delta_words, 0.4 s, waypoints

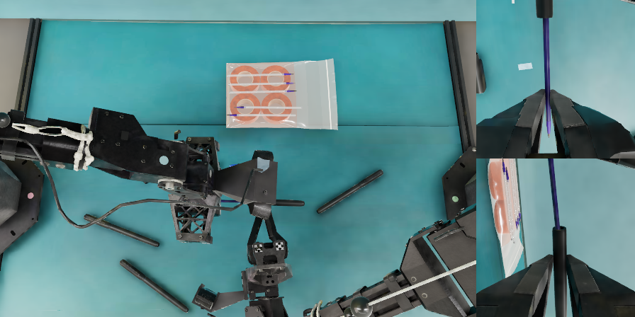R 38 697 134, -9 -1 100, -1 -100 -1, 9. L -46 697 148, 16 99 0, -6 1 -100, 1. Camera 801, 0 95 30, 100 0 0

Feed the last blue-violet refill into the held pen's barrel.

R right 0 close 9 L left 2 up 1 away 1 close 1
